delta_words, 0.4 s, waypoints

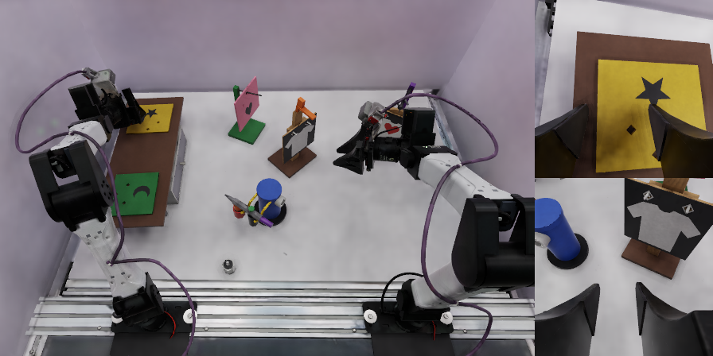R 168 654 492, -91 27 33, 34 1 94, 38. L -437 703 701, 7 45 89, 98 -21 3, 64. Camera 827, -2 84 54, 100 3 0

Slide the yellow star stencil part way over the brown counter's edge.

R right 0 tipaway 0 close 1 L right 20 up 13 away 1 tipaway 1 ccw 1 tipleft 1 close 1
